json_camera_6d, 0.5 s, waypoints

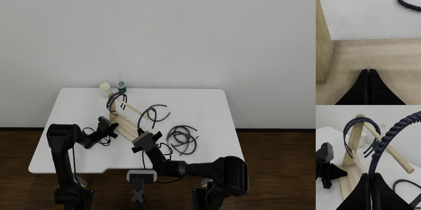R -82 126 810, -46 -54 70, 85 -50 18, 5. L -260 125 1077, 52 -32 79, 80 50 -33, 0. Camera 982, 2 -57 -82
{"right": {"position": [-0.082, 0.126, 0.810], "rotation": [-0.255, -0.679, -0.688, 0.848, -0.499, 0.177], "gripper": 0.005}, "left": {"position": [-0.260, 0.125, 1.077], "rotation": [0.295, -0.802, -0.520, 0.800, 0.505, -0.325], "gripper": 0.000}}

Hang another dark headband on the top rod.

{"right": {"position": [-0.163, 0.108, 0.890], "rotation": [-0.261, -0.634, -0.728, 0.841, -0.520, 0.152], "gripper": 0.000}, "left": {"position": [-0.264, 0.135, 1.082], "rotation": [0.305, -0.820, -0.485, 0.805, 0.494, -0.329], "gripper": 0.000}}
